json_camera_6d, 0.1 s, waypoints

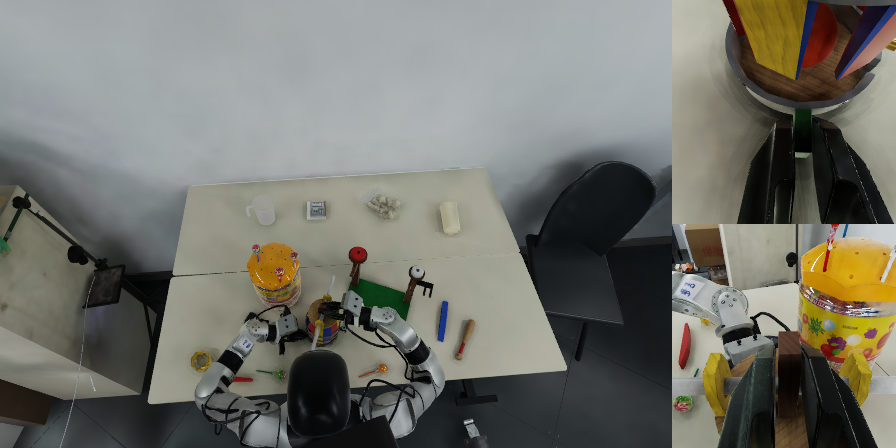R -34 226 1003, -96 -12 26, 25 -79 56, 10. L -103 343 1152, 79 22 57, 19 80 -57, 9. Camera 1159, 0 -57 -82
{"right": {"position": [-0.034, 0.226, 1.003], "rotation": [-0.137, -0.603, -0.786, 0.248, -0.789, 0.562], "gripper": 0.010}, "left": {"position": [-0.103, 0.343, 1.152], "rotation": [0.580, -0.562, -0.590, 0.188, 0.797, -0.574], "gripper": 0.009}}

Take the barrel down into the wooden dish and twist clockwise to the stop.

{"right": {"position": [-0.034, 0.225, 1.003], "rotation": [-0.140, -0.601, -0.787, 0.252, -0.790, 0.559], "gripper": 0.000}, "left": {"position": [-0.103, 0.343, 1.152], "rotation": [0.580, -0.565, -0.587, 0.194, 0.796, -0.574], "gripper": 0.000}}
